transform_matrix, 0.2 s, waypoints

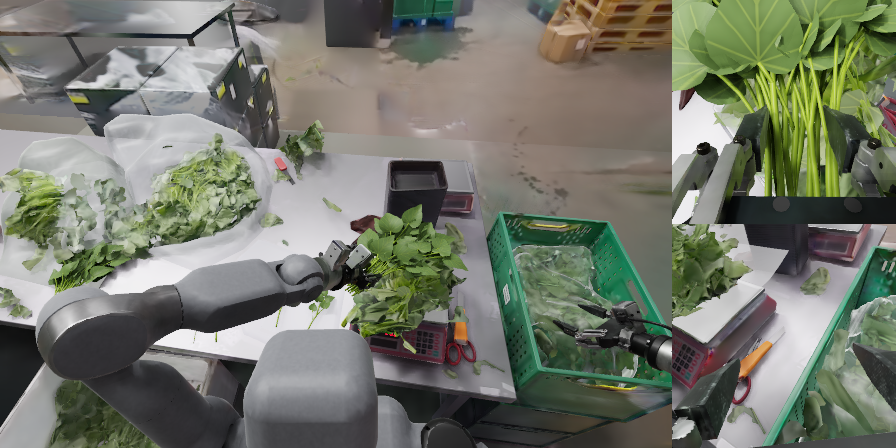R 301 -580 290, 72 39 -58, 48 -88 0, 88. L 423 -117 293, 49 -60 -63, -78 -63 -1, 42. Camera -87 -42 1065, 66 4 -75, 2 -100 -3
right matrix: 0.505 0.479 0.718 0.301 0.276 -0.878 0.392 -0.580 0.818 0.000 -0.575 0.290; gripper: 0.088
left matrix: 0.390 -0.776 0.495 0.423 -0.496 -0.630 -0.598 -0.117 0.776 -0.012 -0.631 0.293; gripper: 0.042

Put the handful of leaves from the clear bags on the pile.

left matrix: 0.384 -0.787 0.483 0.418 -0.495 -0.617 -0.612 -0.145 0.779 -0.004 -0.626 0.283; gripper: 0.000
